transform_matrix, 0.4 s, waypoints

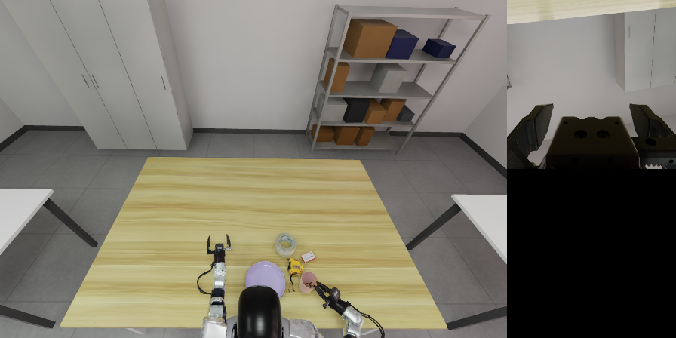R 199 -269 129, 74 65 -16, -66 76 1, 15. L 424 194 118, 98 17 9, -18 98 10, 84. Camera -99 28 1144, 71 -1 -71, 1 -100 2
right matrix: -0.130 -0.655 0.744 0.199 -0.094 0.755 0.648 -0.269 -0.987 0.014 -0.160 0.129; gripper: 0.015
left matrix: 0.076 -0.176 0.981 0.424 0.115 0.979 0.166 0.194 -0.990 0.101 0.095 0.118; gripper: 0.084

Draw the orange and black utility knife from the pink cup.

right matrix: -0.112 -0.645 0.756 0.204 -0.085 0.764 0.640 -0.269 -0.990 0.008 -0.140 0.224; gripper: 0.000
left matrix: 0.076 -0.176 0.981 0.424 0.116 0.979 0.166 0.194 -0.990 0.101 0.095 0.118
